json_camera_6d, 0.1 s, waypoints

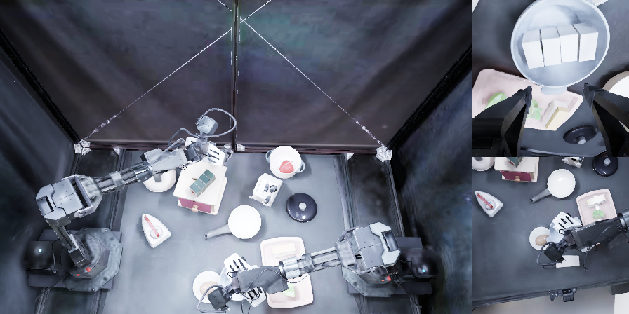R 35 369 1096, 4 28 96, -56 -79 25, 57. L -47 -29 1198, 53 -17 83, -82 -37 44, 66. Camera 1242, 2 -45 -89
{"right": {"position": [0.035, 0.369, 1.096], "rotation": [-0.828, 0.546, -0.129, -0.560, -0.789, 0.255], "gripper": 0.057}, "left": {"position": [-0.047, -0.029, 1.198], "rotation": [-0.235, 0.911, 0.338, -0.817, -0.374, 0.438], "gripper": 0.066}}

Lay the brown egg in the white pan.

{"right": {"position": [-0.006, 0.371, 1.087], "rotation": [-0.884, 0.445, -0.141, -0.465, -0.815, 0.346], "gripper": 0.057}, "left": {"position": [-0.047, -0.029, 1.197], "rotation": [-0.234, 0.912, 0.337, -0.814, -0.374, 0.446], "gripper": 0.067}}
